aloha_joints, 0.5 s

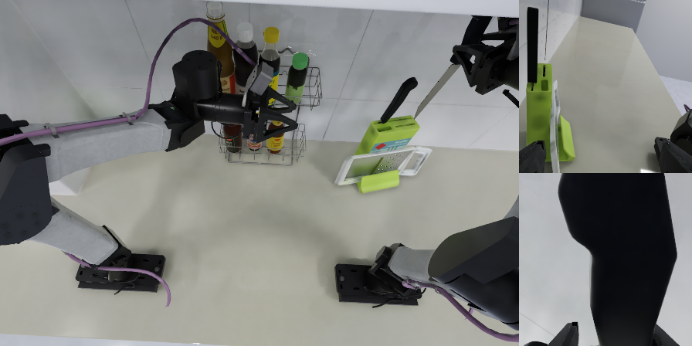R joints -34 73 81 -32 -53 -36, 352 -384 426, 90 36 -24, 42 -86 29, 32. L joints -39 89 59 25 53 -9, 253 -66 327, -3 -100 -5, -98 2 22, 57. Camera -110 -12 716, 51 0 -86, 4 -100 3
[-0.673, 1.553, 1.037, 0.428, 0.926, -0.155, 0.63, -0.587, 1.266, 1.418, -0.562, -0.927, -0.634, 0.36]

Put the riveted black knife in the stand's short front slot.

[-0.673, 1.553, 1.037, 0.426, 0.926, -0.155, 0.65, -0.585, 1.240, 1.335, -0.499, -0.927, -0.635, 0.00]
